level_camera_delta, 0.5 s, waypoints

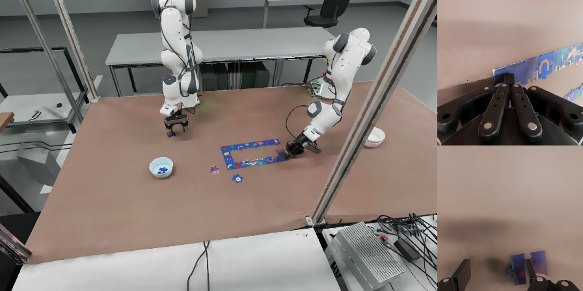R -249 957 1158, -1 100 1, -96 0 -29, 66. L 376 971 959, -56 82 -8, -81 -57 -11, 0. Camera 987, 0 68 73, 100 0 0

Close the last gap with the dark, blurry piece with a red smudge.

R461506505499486499499 L500505500500500500499
